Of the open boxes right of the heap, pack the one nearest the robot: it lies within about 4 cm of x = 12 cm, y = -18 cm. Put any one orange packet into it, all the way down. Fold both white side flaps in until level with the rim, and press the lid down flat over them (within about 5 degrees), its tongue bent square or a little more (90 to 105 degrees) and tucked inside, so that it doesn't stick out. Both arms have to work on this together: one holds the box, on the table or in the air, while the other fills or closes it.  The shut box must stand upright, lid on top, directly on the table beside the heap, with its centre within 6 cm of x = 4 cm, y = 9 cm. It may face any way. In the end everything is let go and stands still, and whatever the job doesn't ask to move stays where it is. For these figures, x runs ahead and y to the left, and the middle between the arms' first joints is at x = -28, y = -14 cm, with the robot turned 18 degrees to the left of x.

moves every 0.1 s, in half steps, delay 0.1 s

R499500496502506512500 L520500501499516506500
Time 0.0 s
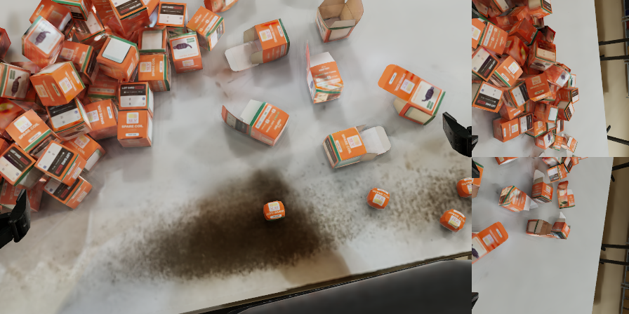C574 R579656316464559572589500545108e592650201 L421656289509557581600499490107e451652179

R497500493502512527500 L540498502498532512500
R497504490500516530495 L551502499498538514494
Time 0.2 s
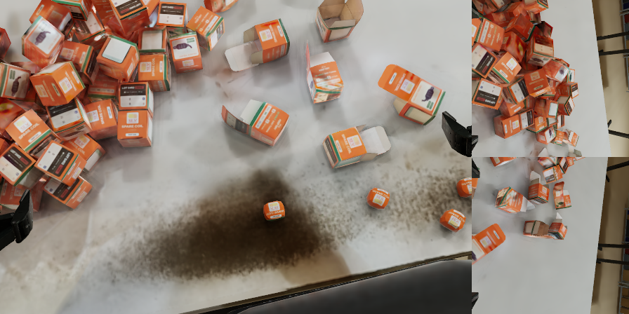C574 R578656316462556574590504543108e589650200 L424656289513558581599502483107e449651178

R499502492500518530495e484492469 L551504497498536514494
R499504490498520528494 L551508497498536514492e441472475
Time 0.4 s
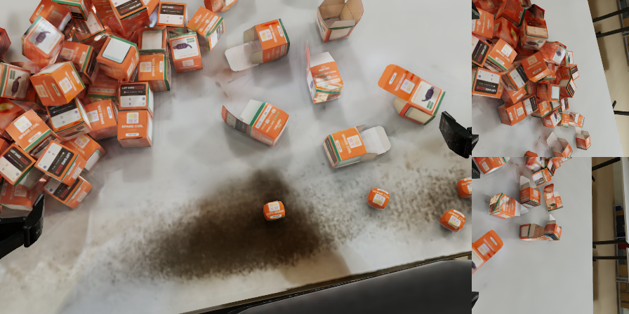C574 R577656315460551576591515538106e584650198 L429655289521559578595507470105e444649175

R506508485494520525500 L551508499496538514500e434472482
R500510486490520525500 L547510497496538516495
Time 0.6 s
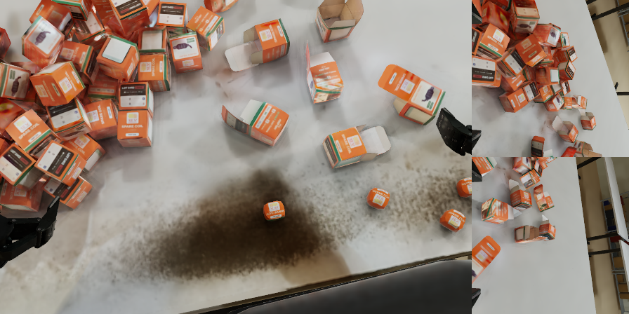C574 R576656314460547578592524532103e585649195 L434656289528560575590511458100e439647173

R500512486487522522500 L549506499498538514500
R496512485483520520495 L549508499498538514495
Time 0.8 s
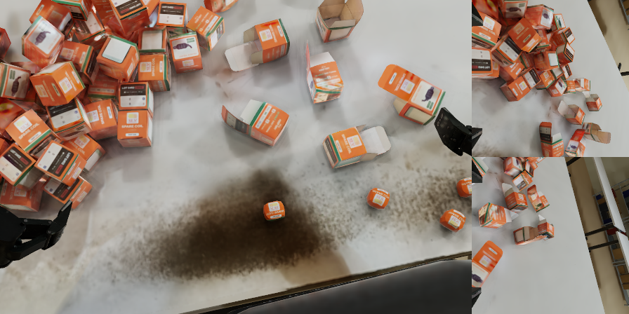C574 R575657313462547580591534524102e585648193 L439656289535562570583515446097e433644172

R496514487481520518495 L549510499498538514500
R493514491478518515494e508504515 L550510501498538514495
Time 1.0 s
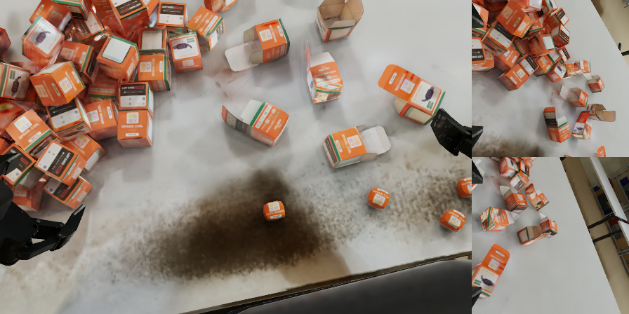C574 R574658312464549579590542515100e586648192 L444657289541565564574519435095e428642173

R491514491476516515500 L548510501498538514500
R493512495474514510500 L548510501498538514495
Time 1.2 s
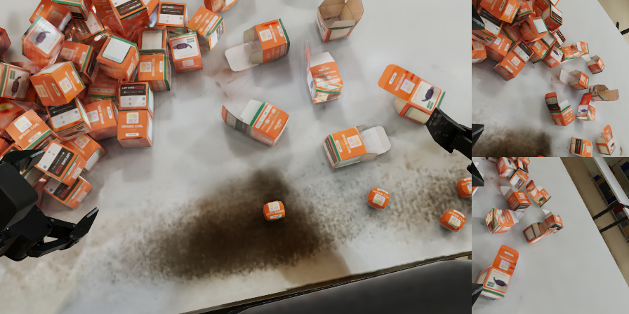C574 R573660310466554577588547505096e586648194 L449658289546567558563521425092e423640175

R488512498472514510500e501516549 L548510501500538514500
R486510502472512512495e525506540 L548510501500538514495
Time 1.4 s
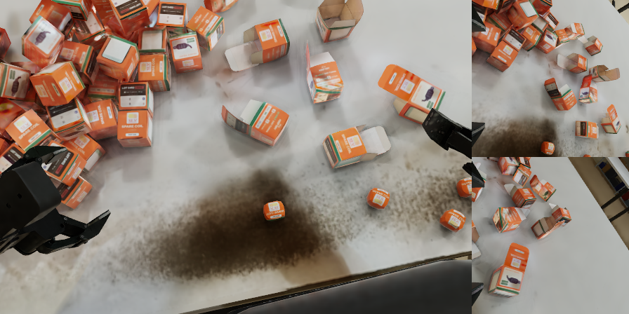C574 R572661309469561573586550495096e586650198 L454659288550570551551524418089e418638178

R482514499472510512495 L548512501498538516500
R480518497470508512494 L548514503498538516494
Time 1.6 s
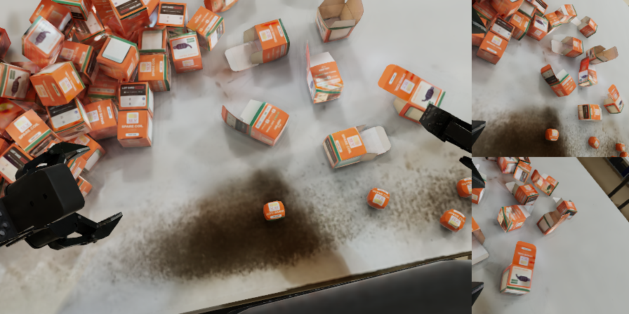C574 R571662309470567568584553486093e588651202 L459660288553573544539526411087e413636183

R478518497470506512500e570484516 L550512503500538514500
R480518499468506512500e576478517 L548514503500538514494
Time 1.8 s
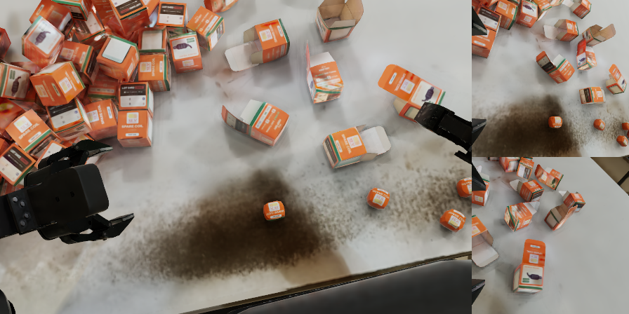C574 R570664309469572562581555477090e593650204 L464662288554576536525527407084e410634188

R481524491467506507500 L548516503500538514500
R477522495468506510500 L548516503500538514495
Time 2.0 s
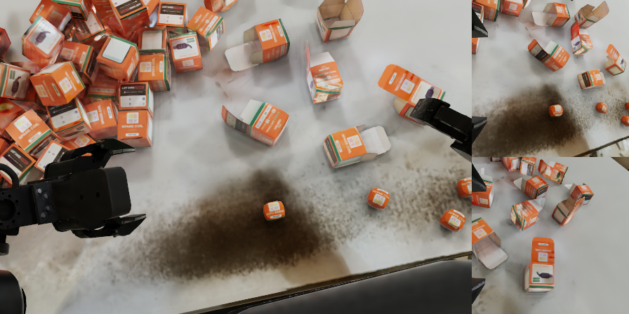C574 R568666309468578554578554468089e600648206 L469663288555579529511527404080e408633194

R476518499470508512500e546486531 L548516503498538514500
R478518501470508512494e552480530 L548516503498538514495
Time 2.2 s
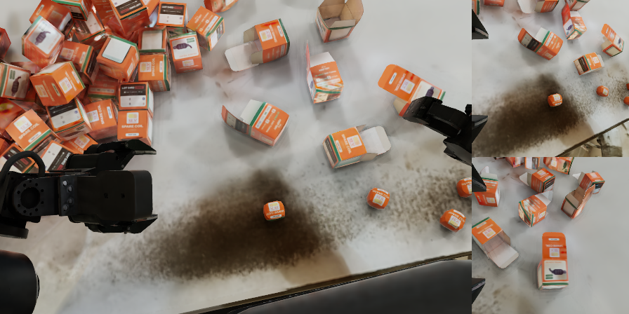C574 R566667308466582546574553460089e602648209 L474665288554582521496527404078e407633200

R480522497469508508494 L550518505500538514500
R478522499470510510493 L550520503500538514495
